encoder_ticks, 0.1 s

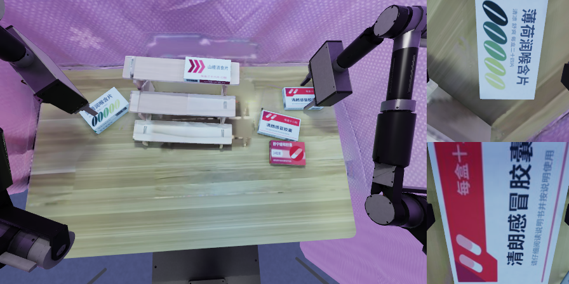R joints 136 -89 -82 -59 -5 105 83, 589 -354 34, 0 0 -100, -100 1 0, 81. L joints -118 -102 107 -95 3 125 -149, 529 310 139, -1 1 -100, 75 66 0, 81. Camera 309 -3 595, 21 -5 -98, -4 -100 5
3597,1041,1113,1380,1993,3240,2994,81,705,892,3261,973,2082,3474,348,81

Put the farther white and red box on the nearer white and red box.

3590,1041,1113,1394,1994,3221,2993,80,705,892,3261,973,2082,3474,348,82
